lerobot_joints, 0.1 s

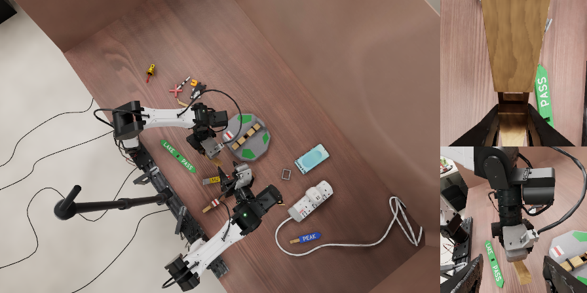R joints 5 76 71 -59 -66 -45, 253 -71 299, 11 92 -37, 93 -22 -28, 50. L joints -27 100 69 -65 28 61, 226 55 99, -27 -38 -88, -95 -2 30, 22. Camera 181 -132 1406, 8 12 -99, 81 -58 0
{"right_j1.pos": 5.1, "right_j2.pos": 75.6, "right_j3.pos": 70.6, "right_j4.pos": -58.8, "right_j5.pos": -66.2, "right_j6.pos": -45.3, "right_grip.pos": 51, "left_j1.pos": -26.8, "left_j2.pos": 100.4, "left_j3.pos": 69.5, "left_j4.pos": -64.9, "left_j5.pos": 27.8, "left_j6.pos": 61.4, "left_grip.pos": 22}

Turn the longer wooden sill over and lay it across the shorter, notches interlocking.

{"right_j1.pos": 6.0, "right_j2.pos": 75.2, "right_j3.pos": 70.1, "right_j4.pos": -58.7, "right_j5.pos": -66.8, "right_j6.pos": -44.1, "right_grip.pos": 51, "left_j1.pos": -25.0, "left_j2.pos": 98.6, "left_j3.pos": 73.3, "left_j4.pos": -66.9, "left_j5.pos": 43.5, "left_j6.pos": 65.4, "left_grip.pos": 11}
